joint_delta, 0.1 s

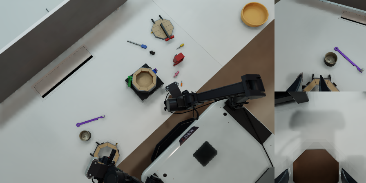R joints 54 97 60 -43 19 68, 234 -75 31, 32 -6 -94, -26 -97 -2, 70. L joints 22 44 48 -32 -1 -1, 274 414 245, 79 34 -50, 39 -92 0, 24. Camera 204 200 1200, 17 -13 -98, -69 -73 -2

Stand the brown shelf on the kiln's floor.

R501500500499513499501 L500500500500500500501
